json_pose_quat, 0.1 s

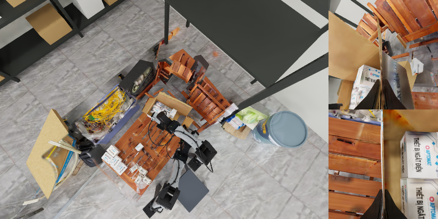R 427 -179 100, 52 14 -84, 31 -95 4, 3. L 261 -287 144, 62 -70 -35, -62 -16 -77, 6. Camera 252 -73 1255, 18 -17 -97, -68 -73 0
{"right": {"position": [0.427, -0.179, 0.100], "rotation": [0.027, -0.947, -0.155, -0.279], "gripper": 0.003}, "left": {"position": [0.261, -0.287, 0.144], "rotation": [0.034, -0.508, 0.645, -0.569], "gripper": 0.006}}

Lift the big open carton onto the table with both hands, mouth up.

{"right": {"position": [0.407, -0.144, 0.089], "rotation": [0.026, -0.947, -0.179, -0.264], "gripper": 0.000}, "left": {"position": [0.246, -0.256, 0.143], "rotation": [0.029, -0.529, 0.630, -0.568], "gripper": 0.000}}
